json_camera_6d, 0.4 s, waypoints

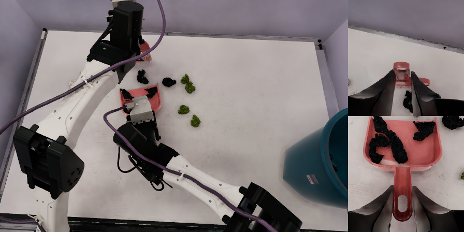R -98 21 730, -18 -61 77, 98 -20 7, 25. L -143 -266 691, -19 -71 68, 98 -18 8, 21. Camera 763, 1 -34 -94
{"right": {"position": [-0.098, 0.021, 0.730], "rotation": [-0.114, -0.763, -0.637, 0.977, -0.202, 0.067], "gripper": 0.025}, "left": {"position": [-0.143, -0.266, 0.691], "rotation": [-0.069, -0.681, -0.729, 0.980, -0.184, 0.080], "gripper": 0.021}}

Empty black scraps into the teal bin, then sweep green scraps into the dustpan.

{"right": {"position": [-0.098, 0.025, 0.742], "rotation": [-0.113, -0.760, -0.640, 0.977, -0.202, 0.068], "gripper": 0.000}, "left": {"position": [-0.142, -0.247, 0.716], "rotation": [-0.080, -0.679, -0.730, 0.979, -0.190, 0.070], "gripper": 0.000}}
